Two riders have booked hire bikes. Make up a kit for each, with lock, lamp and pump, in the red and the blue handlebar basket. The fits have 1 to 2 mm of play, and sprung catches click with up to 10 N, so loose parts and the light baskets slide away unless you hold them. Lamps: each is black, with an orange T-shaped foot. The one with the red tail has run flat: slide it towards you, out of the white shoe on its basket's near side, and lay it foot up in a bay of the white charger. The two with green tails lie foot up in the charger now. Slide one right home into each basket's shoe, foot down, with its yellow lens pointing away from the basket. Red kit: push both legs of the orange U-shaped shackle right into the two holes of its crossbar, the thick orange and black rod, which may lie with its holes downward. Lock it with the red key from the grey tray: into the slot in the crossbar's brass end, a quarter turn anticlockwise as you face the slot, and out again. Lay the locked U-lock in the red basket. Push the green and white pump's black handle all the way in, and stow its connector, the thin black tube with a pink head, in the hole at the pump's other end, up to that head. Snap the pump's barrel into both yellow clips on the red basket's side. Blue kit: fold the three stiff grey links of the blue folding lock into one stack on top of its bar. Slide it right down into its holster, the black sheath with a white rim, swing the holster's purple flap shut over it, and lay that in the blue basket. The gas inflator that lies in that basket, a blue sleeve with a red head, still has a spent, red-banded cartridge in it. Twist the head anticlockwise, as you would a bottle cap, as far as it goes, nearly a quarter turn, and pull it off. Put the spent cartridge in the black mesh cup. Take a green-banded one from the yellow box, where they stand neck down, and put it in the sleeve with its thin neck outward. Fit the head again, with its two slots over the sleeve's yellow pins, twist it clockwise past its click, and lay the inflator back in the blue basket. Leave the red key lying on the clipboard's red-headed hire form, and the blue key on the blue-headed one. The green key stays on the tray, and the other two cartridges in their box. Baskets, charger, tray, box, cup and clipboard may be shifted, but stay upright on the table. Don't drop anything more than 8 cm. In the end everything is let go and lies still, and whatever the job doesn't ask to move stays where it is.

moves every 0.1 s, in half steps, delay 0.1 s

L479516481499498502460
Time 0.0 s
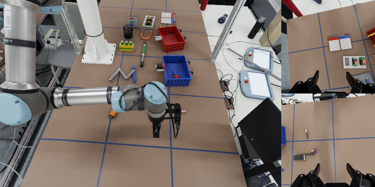C555 R519693337510599505491506401087 L541682713512599501475504403088

L458534459499494502460
L429558428499490504460
L405578404499486504490
L388592388498484506465
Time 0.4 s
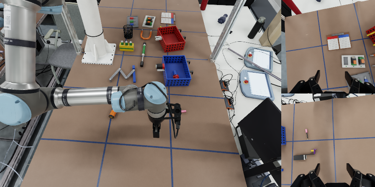C555 R519693337510599505491506401087 L536687707511599501478503403065

L375600378498482506482
L370604374498482506500
L367604371498480506500
L367604369498480506500
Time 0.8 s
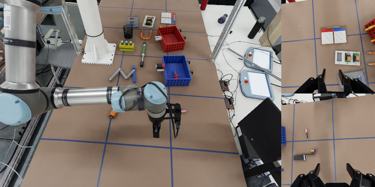C555 R519693337510599505491506401087 L521699693508600501485502401047

L367604369498480506500
L365606367498480506500
L365606367498480506500
L364606369498480506500
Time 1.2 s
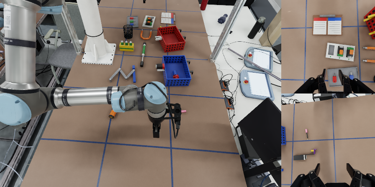C555 R519693337510599505491506401087 L505712677505600501493502400047

L364606369497482508500
L364606369497482508500
L366606370497482508500
L378594383498482506500
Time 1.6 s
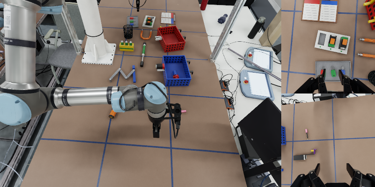C555 R519693337510599505491506401087 L489725662502600501501501400047

L394582395498484506500
L425558425498488503500
L452538451499492502500
L473522473
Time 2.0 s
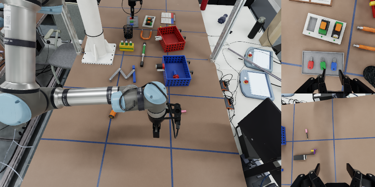C555 R519693337510599505491506401087 L477734650500600500507500400047

L487510487
L495506493
L498502496
hold
